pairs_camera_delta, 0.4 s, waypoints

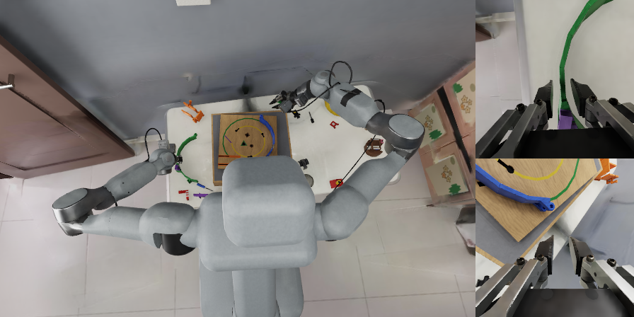R 166 -257 1256, -55 6 83, -64 -67 -38, 23. L -313 13 1344, -3 5 100, 99 -12 3, 24. Camera 1316, 0 -31 -95

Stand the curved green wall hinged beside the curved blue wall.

R: position x=+0 y=+0 z=+0 rotation rx=+0.0 ry=+0.1 rz=-0.1 grip=+1 | L: position x=+0 y=+2 z=+19 rotation rx=+0.0 ry=+0.0 rz=+0.2 grip=-1
